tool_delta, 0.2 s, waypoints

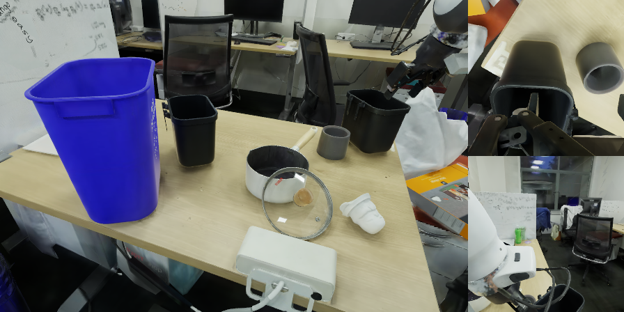R 451 243 710, -15 92 36, -95 -4 -30, 83. Camera 465, 1 53 85, 100 -2 0

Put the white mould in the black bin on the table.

R531526491500507495499
